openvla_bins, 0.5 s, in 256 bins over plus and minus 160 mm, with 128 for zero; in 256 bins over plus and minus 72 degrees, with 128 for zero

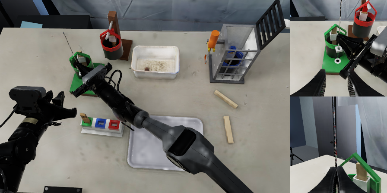R -228 -104 849, -71 -66 24, 70 -64 32, 1. L -257 -2 702, 9 -56 83, 100 7 -6, 27. Camera 850, -3 -44 -90

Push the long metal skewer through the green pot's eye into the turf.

128 132 136 128 128 128 0 128 128 128 128 128 128 72
